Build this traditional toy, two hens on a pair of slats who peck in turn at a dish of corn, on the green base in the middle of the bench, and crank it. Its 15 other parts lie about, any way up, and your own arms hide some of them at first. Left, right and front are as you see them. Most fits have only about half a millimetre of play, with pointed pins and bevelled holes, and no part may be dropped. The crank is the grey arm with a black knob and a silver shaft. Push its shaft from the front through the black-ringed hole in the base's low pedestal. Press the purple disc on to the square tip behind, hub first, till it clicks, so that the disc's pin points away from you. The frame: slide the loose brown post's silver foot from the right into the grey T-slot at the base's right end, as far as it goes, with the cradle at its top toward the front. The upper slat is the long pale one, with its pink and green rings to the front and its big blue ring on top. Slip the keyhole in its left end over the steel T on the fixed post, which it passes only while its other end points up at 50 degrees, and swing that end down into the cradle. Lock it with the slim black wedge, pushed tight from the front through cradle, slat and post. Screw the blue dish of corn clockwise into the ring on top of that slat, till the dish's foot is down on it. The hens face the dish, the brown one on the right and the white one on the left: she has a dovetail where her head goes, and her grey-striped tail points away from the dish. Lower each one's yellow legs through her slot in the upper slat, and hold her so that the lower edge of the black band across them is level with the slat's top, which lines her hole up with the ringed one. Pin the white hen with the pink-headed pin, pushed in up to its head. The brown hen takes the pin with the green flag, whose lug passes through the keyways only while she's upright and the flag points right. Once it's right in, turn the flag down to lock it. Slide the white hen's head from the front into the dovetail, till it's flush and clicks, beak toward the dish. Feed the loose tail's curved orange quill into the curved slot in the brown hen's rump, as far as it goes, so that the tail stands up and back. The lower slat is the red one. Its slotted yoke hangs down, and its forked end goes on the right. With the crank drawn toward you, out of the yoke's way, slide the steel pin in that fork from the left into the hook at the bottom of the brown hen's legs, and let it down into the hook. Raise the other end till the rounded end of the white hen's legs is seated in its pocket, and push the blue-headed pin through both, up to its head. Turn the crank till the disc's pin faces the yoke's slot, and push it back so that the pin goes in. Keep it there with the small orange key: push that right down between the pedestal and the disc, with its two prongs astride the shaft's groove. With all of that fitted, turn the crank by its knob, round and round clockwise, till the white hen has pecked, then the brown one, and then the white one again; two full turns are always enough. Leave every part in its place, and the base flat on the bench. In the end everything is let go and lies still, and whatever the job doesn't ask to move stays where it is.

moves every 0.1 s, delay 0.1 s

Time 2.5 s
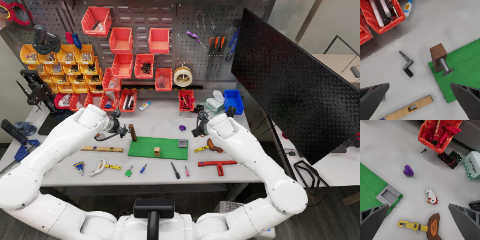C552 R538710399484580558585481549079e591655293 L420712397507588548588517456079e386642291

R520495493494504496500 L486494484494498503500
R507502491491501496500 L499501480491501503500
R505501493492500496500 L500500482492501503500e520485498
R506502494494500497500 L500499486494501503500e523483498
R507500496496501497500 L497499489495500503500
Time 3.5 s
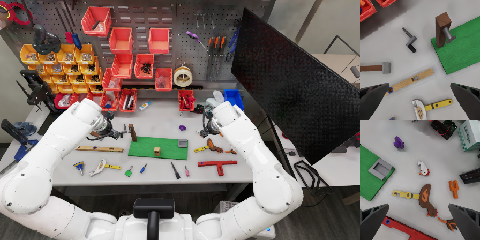C552 R548709392496592539586483549079e573633289 L414709387499594534588517455079e402627285

R506501496495500497500e477487503
R506499499498500497500 Le517492498
R504499501 Le517491498
R502500501 L498500500
R502500501 L500500500
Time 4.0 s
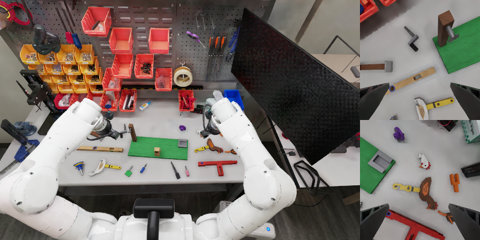C552 R549709390499594534585483550079e566629290 L414709386499594534588517456079e406625284

hold
hold
hold
hold
hold
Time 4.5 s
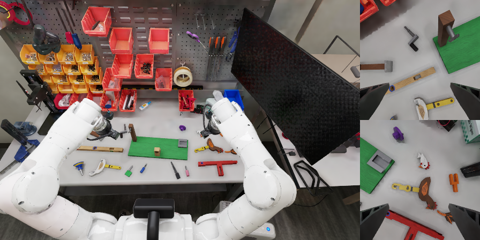C552 R550709390499594534585483550079e566629291 L414709386499594534588517456079e407625285

hold
hold
R493508508502505502484 L500502514501497499485
R486515517503510503484 L499504527501494498485
R479522517501511504490e465492517 L498507535501492497491
R480522519502511503500e458492519 L499507537501491497500e526504534
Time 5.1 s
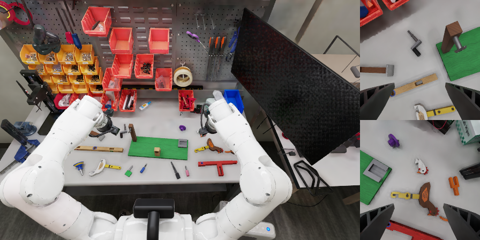C552 R546713395500593537590484541065e562629294 L414710393499594535591515461065e410626290

R485521519502512502500 L499508535501492498500e529505534
R484522519502512503500 L496512534501490498500
R481522520502512504500 L495517533501489497500
R481521519502511504500 L496518532501489497500
R481522520502512503500 L497521528501489497500e516516529
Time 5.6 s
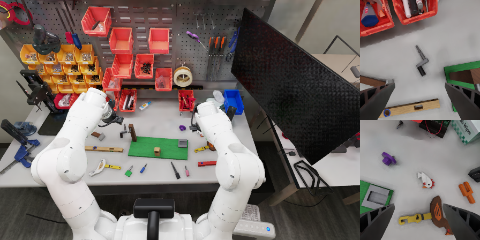C552 R537723406503591542597487521064e546629303 L414714411499593538597510478065e419630306

R480523521502512503500 L498524526501488497500e517517527
R480522519502511504500 L496524522501489498500
R481521519503512504500 L496527518501489497500
R480522521503512504500e546537532 L497530515501488496500
R472522518502511507500 L498530512500489497500
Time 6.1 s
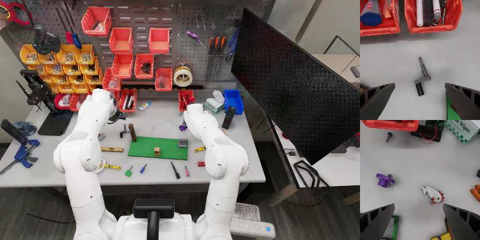C552 R530733417511588546599489499064e542637315 L414725423498591540600503499065e424638317

R471522519502510507500 L498533507500489497500
R474522519502511506500 L499535504501489497500e486513508
R478522517501511505500 L498536499500489497500e468515505
R484514509500506504500 L505524499500494496500
R486511507501505504500 L509519497500496496500
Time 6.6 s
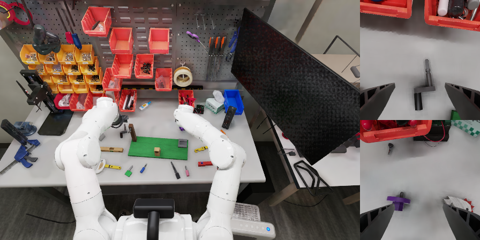C552 R520742427513587548598496480064e549655328 L412740426494591542598498518065e419645322

R489510509501506503500e499522511 L504518496500496497500
R487512507500505502500e498525512 L503521494499496497500
R490509507501504503500 L503517496500496498500
R493506506501504502500 L504514496500497498500
R494505505 L503512496
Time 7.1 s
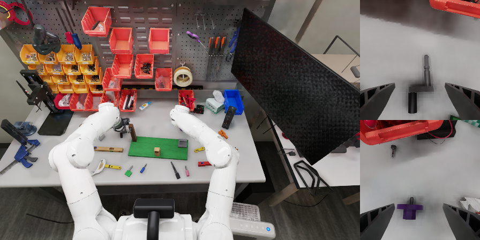C552 R516747431514586549596500472064e547664333 L413747426495590543597494525065e412648322

R494505504500502501500e501518506 L502510497500498499500e482512499
R494505503500503502500e505521506 L501510497e478514499
R494506503500503503500 L505510497500498497500
R494505503 L504509497
R497502502 L501506497
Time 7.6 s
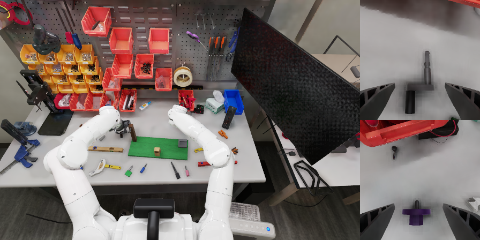C552 R514749434515586549595502468064e546670335 L413751425495590543596492528065e406652322

R498501501e502507502 L501504498e493507500
Re503506501 L500502499e493507500
L502503499
L501502499
L500502499
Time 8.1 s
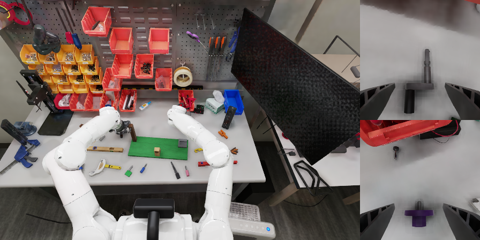C552 R513749434515586549595502468064e546672336 L414752425495590543595491529065e404654322

hold
hold
hold
hold
R500510500499501499500 L500508500
R499518500498500498500 L501514501499500501500
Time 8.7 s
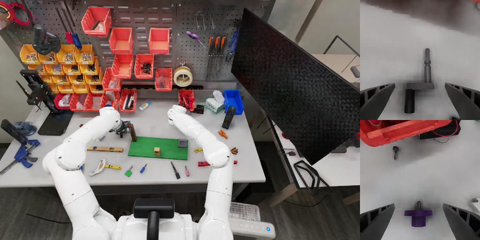C552 R513750434515586549594502467064e546673336 L413753424495590543595492529065e403655322

R498518499 L501513501
R500514501e501519503 L502509502e489517503
R501512502e503521503 L501508503e484519501
R499514500 L503509502
R499510501 L503507502
